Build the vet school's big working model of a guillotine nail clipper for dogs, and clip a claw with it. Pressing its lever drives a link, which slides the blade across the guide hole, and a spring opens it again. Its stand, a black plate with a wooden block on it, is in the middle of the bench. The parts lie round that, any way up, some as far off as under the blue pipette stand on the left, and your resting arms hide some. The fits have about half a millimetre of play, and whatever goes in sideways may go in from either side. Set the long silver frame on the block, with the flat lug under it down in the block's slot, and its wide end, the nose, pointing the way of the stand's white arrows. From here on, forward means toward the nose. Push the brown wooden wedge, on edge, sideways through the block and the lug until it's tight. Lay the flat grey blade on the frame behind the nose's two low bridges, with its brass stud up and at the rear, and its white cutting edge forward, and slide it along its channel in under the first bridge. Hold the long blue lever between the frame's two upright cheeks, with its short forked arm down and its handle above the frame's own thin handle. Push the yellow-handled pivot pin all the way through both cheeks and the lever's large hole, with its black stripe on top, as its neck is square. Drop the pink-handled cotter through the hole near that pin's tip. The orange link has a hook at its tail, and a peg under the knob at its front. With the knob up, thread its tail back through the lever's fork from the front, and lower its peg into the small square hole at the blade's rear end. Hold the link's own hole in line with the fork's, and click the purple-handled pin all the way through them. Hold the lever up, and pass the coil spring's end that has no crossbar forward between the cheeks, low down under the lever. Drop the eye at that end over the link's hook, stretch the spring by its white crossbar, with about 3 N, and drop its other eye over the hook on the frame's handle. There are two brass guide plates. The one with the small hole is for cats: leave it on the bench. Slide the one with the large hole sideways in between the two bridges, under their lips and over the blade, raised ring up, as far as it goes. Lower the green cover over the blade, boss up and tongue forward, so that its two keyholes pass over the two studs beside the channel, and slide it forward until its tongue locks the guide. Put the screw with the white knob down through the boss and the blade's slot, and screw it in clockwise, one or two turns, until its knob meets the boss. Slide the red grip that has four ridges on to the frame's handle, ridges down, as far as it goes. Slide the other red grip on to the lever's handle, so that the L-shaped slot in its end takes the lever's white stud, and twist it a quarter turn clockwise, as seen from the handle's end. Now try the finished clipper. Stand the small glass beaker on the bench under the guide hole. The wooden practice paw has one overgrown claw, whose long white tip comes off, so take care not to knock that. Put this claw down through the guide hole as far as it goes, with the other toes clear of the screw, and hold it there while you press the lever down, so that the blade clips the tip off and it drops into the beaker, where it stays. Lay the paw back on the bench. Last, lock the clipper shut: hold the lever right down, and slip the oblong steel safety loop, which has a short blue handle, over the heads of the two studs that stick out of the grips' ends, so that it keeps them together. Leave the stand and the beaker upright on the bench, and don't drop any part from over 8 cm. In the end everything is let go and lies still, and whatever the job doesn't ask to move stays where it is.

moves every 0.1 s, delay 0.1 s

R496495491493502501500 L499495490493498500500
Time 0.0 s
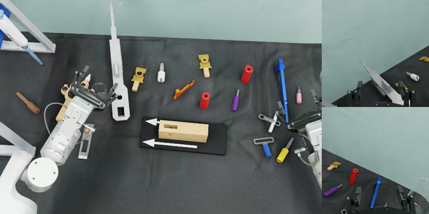C564 R579708356480506598591464521070e605687215 L464705369540504592585537462070e411686235

R492489483486504503500 L497490480485495500500
R488481479486504503500 L497482474484495500500
R488482478486504503500 L499482473485496500500
R487482478486504503500 L498483474485495500500
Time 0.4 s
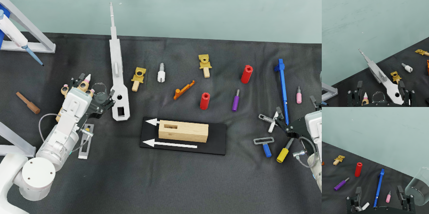C564 R576706350486526596594472521070e608686211 L462702361533524591587528460070e406683231

R488481479486504503500 L498483475485495500500
R488481480486504503500 L498482476485495500500
R488480481486505503500 L497482476485495500500
R487479481487505504500 L499480477485495499500
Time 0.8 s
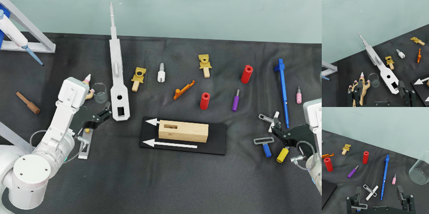C564 R572701339492550586596482519070e606687213 L461697349525550583591518462070e404682231

R486478482487504504500 L499479478485495499500
R486478482486504504500 L499478478486495499500e498490522
R486477483487505505500 L499478479486494499500e476467526
R493482479484505501500e533464536 L493484476484494502500e468455527
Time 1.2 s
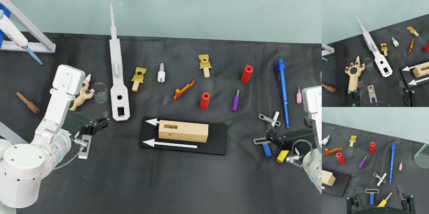C564 R567695333492563578598491517070e602688219 L461691341522564574593508465070e407682236

R493483477483505500500e529464537 L493485475483495502500e470451526
R494484477483504500500e540448536 L492486476484495503500e471448522
R498488482487503499500e536451527 L491489484489496503500e476456515
R504489485490503497500e535448521 L491491489493497503500e481462510
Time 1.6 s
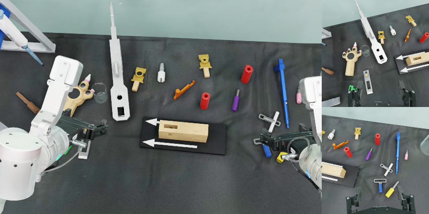C564 R562692327492574567599499513070e611678228 L461687333519576562595502469070e398669243

R505488493495502497500 L494493493495498502500
R502490496497502498500 L496494494496498501500
R500492497497502499500e514467509 L497495495496498501500e492477505
R501492497497501500500 L498496495496499501500e491474504
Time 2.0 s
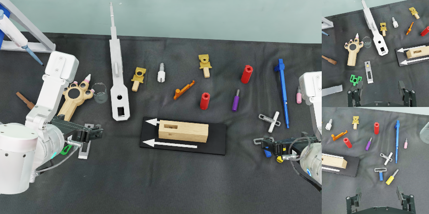C564 R562689323495581559599499510070e621662235 L459685330515581556596501472070e393658246

R501493498497501500500 L497495495496499501500
R501495497497502500500e508474507 L498495495496498500500
R501495499 L498496498
R503495502 L499498500e496487499
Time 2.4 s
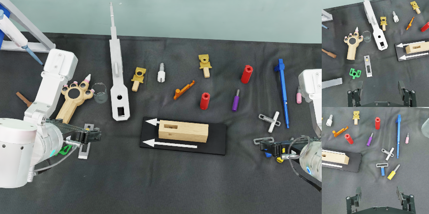C564 R561687321495583555600500509070e624653237 L458683327514585551596500474070e391651248

Le496488499
L498499501
hold
hold
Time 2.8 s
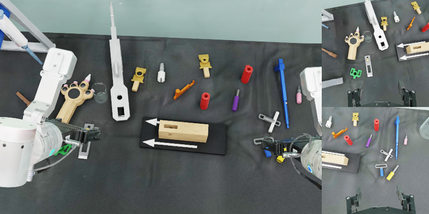C564 R562687321495583555600500509070e624651237 L458683327514585551597500474070e391649248

hold
hold
R496502498499500506500 L503508512500498500465
R492504497498500512500 L506516525500495500465
R495504497498500510500 L508516521499496500477
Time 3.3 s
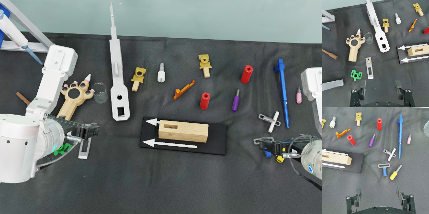C564 R560687321490583554599506509070e625651236 L458685331512584552597501476050e392650250

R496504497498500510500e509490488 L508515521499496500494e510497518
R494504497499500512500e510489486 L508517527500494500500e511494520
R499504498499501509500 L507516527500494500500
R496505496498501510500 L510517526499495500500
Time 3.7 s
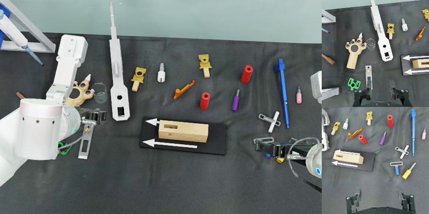C564 R557689320475581553597523510070e628649230 L461692341508585553599501484036e398652258

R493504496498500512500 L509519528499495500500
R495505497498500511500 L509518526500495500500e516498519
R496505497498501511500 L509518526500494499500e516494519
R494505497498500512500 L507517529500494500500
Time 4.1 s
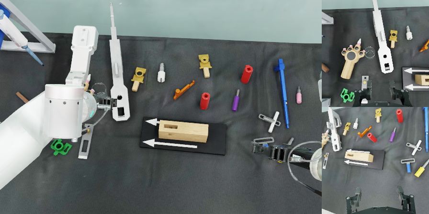C564 R553690318462577550591539509070e630649226 L465700352504585553600500492036e406654265

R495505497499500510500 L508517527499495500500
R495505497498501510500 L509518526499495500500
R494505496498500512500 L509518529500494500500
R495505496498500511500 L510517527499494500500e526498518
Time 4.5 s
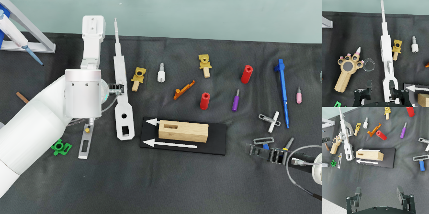C564 R550691317449570549583555509070e631649222 L467707364499585552600501500036e415655272

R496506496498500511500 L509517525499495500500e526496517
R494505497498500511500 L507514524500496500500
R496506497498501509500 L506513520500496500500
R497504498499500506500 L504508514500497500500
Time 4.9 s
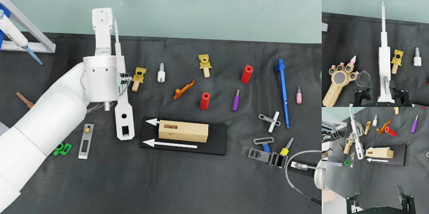C564 R547692315437562547573568508070e632649218 L470714374495586551600501507036e425655278

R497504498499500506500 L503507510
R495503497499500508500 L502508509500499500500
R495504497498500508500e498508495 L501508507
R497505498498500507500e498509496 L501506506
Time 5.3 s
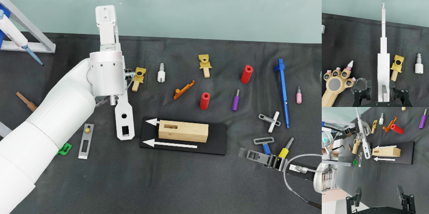C564 R545693315431555547565576507070e632650217 L471717378494586551600501510036e431655280

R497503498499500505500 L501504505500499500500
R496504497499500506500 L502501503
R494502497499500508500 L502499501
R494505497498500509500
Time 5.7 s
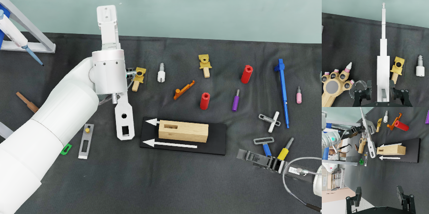C564 R543694314426549546557582506070e631652215 L471719379494586551599501511036e433655281

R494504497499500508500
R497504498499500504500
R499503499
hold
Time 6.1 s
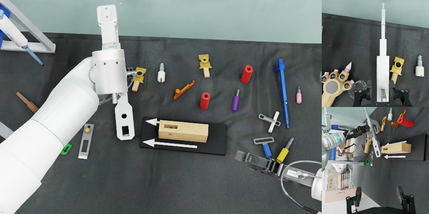C564 R542695313422543546550586505070e631654215 L472719379494586551599501511036e433655281

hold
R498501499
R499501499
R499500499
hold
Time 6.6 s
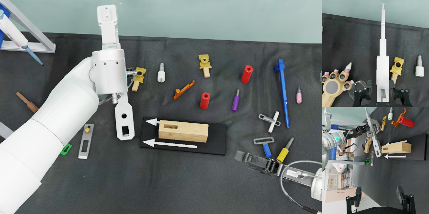C564 R542695313422543545550586505070e631654215 L472719379494586551599501511036e431656280

hold
L504498492504500501500
L508495484508500501500
L508503477509501501500
L504507478509501501500
L503509479507501501500
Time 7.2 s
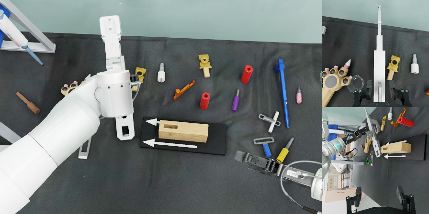C564 R542695313422543545550586505070e631654215 L474717374493579561599500511036e426659277

L502508483505501501500
L501506489
L500505491502500501500
L500503493503500501500
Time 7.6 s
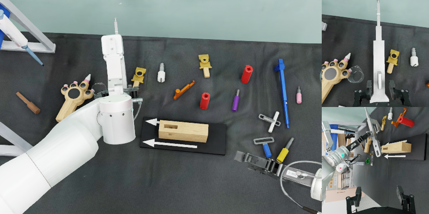C564 R541695313422543545550586505070e631654215 L475719368492573567599500511036e421662273

L501505491503500501500
L500504492
L501505491502500501500
L500503492503500501500
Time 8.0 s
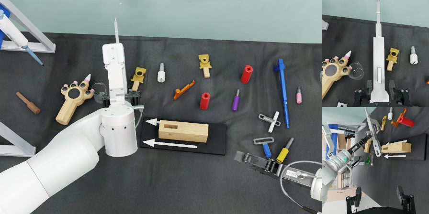C564 R541695313422543545550586505070e631654215 L475720366492571570599501511036e420664271

L500504493
L499503497
hold
hold
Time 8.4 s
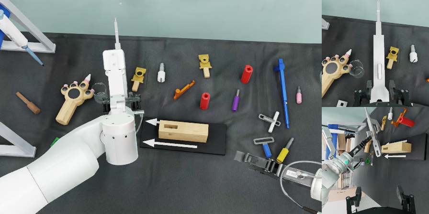C564 R541695313422543545550586505070e631654215 L475720364492570571599501511036e419664270

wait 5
L499506506
L498511511
L499512511
L500507508
L501505507
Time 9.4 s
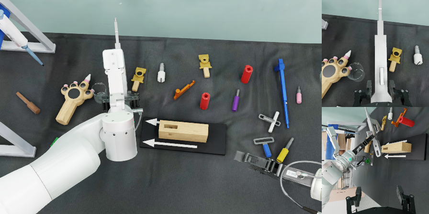C564 R541695313422543545550586505070e631654215 L474725367491570571599502511036e421665271

L501504507
L501504506
L501503506
L502502505
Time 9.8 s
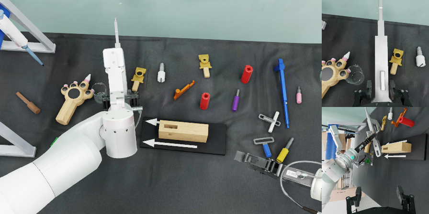C564 R541695313422543545550586505070e631654215 L474727370491570571599502511036e422666271

L501502505
L501503505
L501502505
L502500503
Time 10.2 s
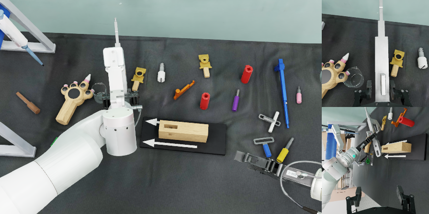C564 R541695313422543545550586505070e631654215 L473729371491570571599502511036e424666272

L502498501
L502498501
L502498501
hold
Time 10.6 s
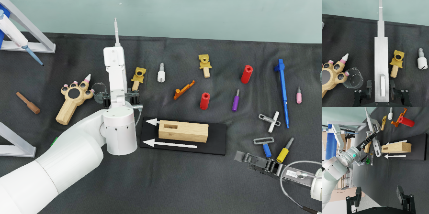C564 R541695313422543545550586505070e631654215 L474729372491570571599502511036e424666272

hold
hold
L501500500501500499477
L500500500501500499477
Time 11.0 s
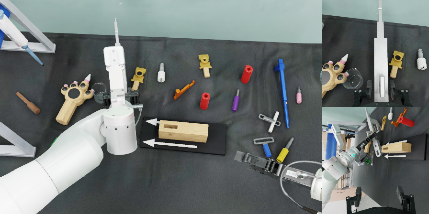C564 R541695313422543545550586505070e631654215 L474728372491569572599501511031e424666272

L499501499500500500486
L499501499500500500487
L499501499500500500487
L499501499500500500487
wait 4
R497502500498497506465 L500491500
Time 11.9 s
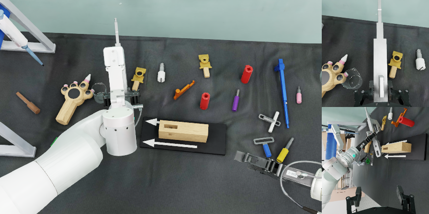C564 R541695313422543545550586505070e630655215 L474728372492569572599500511027e423666272

R493503501497494512465 L500481500
R494508504496494513477 L503473494504504502490
R493508503496493513494 L507468489510508504490
R493507504496493513500 L509477481512511505490
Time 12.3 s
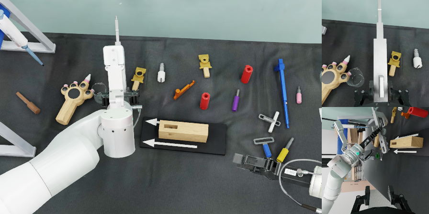C564 R538695313412530536535594505037e628660219 L474722369493567574600503507027e420664271

R493506504496494513500 L510485476512513506490
R493506504496494513500 L510488476511513506490
R493507504495493513500 L510487477512513506490
R493506504495493514500 L510487478512513506490
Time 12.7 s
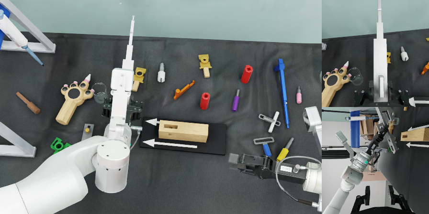C564 R535697313404514525515599503036e622667225 L477716360502552585599513490027e411663265

R492506504496494514500 L510489477511513506490
R495505504498497507500e491501517 L510488478512513506490
R498503503e501492510 L510489479512513506490
R502501502 L510489479512513506490
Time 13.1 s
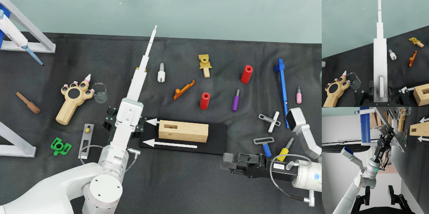C564 R532698314402500517500600500036e616671232 L481711350516536592593527473027e404661259

R502501502 L509489480512512506490
R502502501 L509490481512512506490
R502502501e504492505 L510490481511513506490
Re504490506 L509490482511513506490
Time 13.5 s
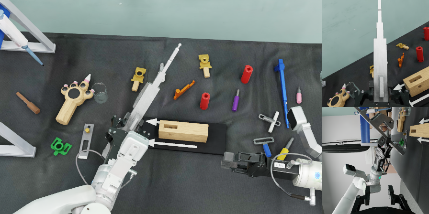C564 R532698314402500518500600500036e617670233 L485708342529523593585539464027e400659256

L509490483512512506490e492498490
L509491484512512506490e493499491
L509492484512512506490
L508492486512512506490
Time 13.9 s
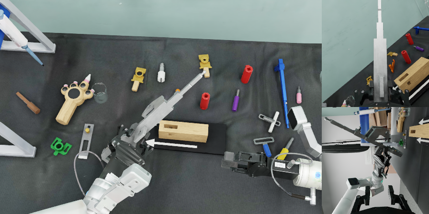C564 R533699314402501518501600500036e617668234 L489705335544511589572554457027e396657252

Re504491506 L509493487512512506490
Re504490506 L509491489512512506490
L509491489512512506490
L508491490512512506490
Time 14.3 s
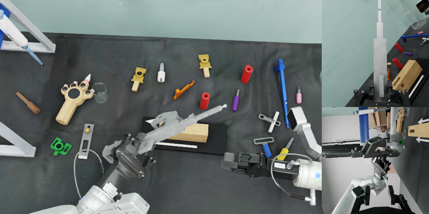C564 R533699314402501518501600500036e618666235 L492703328560501580558568455027e395655251

L509492491512513506490
L509492493513513506490
L509492493513512506490
Re502492505 L509493493513512506490
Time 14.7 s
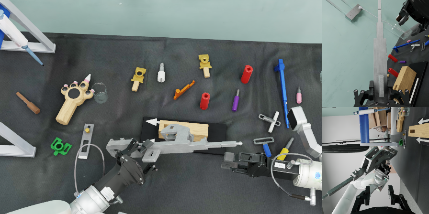C564 R533699314402501518501600500036e618665235 L496702323574495567543580459027e394654251

Re503491505 L510493493512512506490
L510493495512512506490
L511492495513513506490
L511493496513513506490
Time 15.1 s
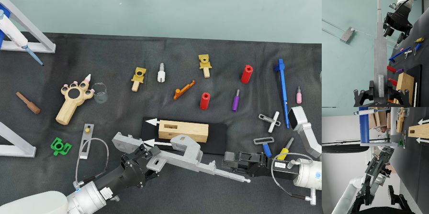C564 R533699315402501518501600500036e619664236 L500701319587492548525591469027e395653253

L511493496512512505490
L511494497512512505490
L511493497513513506490
Re502493504 L510493499513512506490
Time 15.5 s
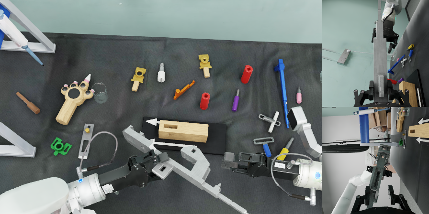C564 R533699314402501518501600500036e619663236 L504701316594494532513597479027e397652256

Re502493505 L511493499513512505490e507501509
L513493499513513505490e509502511
L514493502512512504490
L514492504508507502490
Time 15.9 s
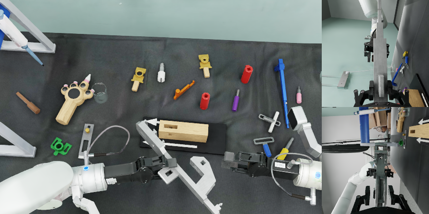C564 R533699314402501518501600500036e620662237 L508701314599500513501600495027e400652260

L513491505503502500490
L511493503
L510493503
L510493502
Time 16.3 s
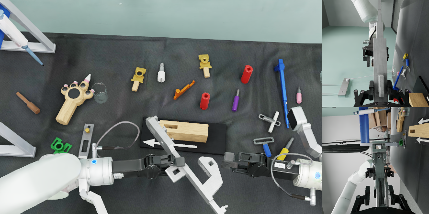C564 R533699314402501518501600500036e620662237 L511701314600501509499600499027e403653263

Re501494504 L510493503
Re501494504 L510493503
L507493502
L503493502
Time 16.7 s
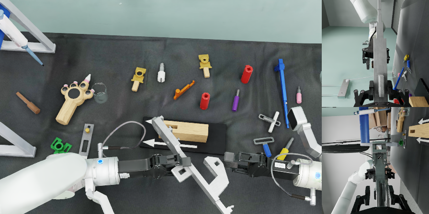C564 R533699314402500518500600500036e620660238 L514701314600501509499600499027e404653264

L502493502
L502493502
L502493503
L502493503
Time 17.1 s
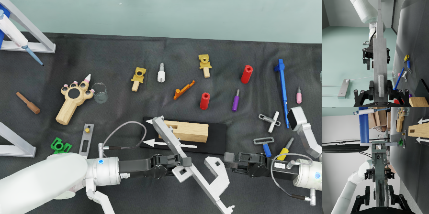C564 R533699314402501517501600500036e620660238 L514701314600501509499600499027e404653264

L502495502
L501497500
L501498500
hold
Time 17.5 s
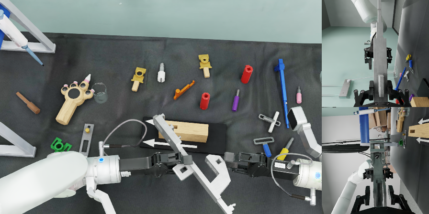C564 R533699314402501518501600500036e620660238 L515699315600500509500600500027e404653264

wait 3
R493500500
R488501500
R487501499499499500500
R489501500
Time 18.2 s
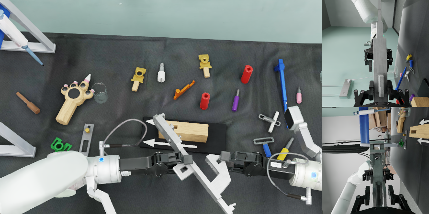C564 R530699315402501518501600500036e619660239 L515699315600500509500600500027e404653264

R490501500
R491500500
R493500500
R493501500
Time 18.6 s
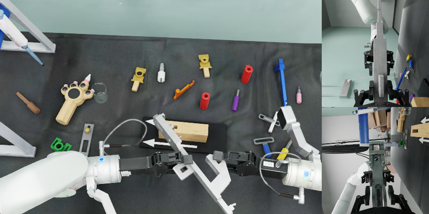C564 R527699315402501518501600499036e618661240 L515699315600500509500600500027e404653264

R492501501
R494500500
R497500499
hold
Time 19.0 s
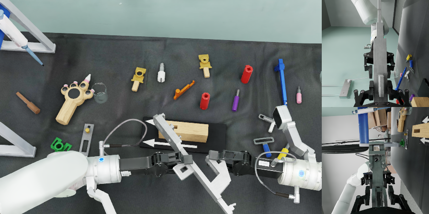C564 R525699315402501517501600499036e618662240 L515699315600500509500600500027e404653264

hold
hold
R500501500500500500476
R500501500500500500476
R500501500500500500485
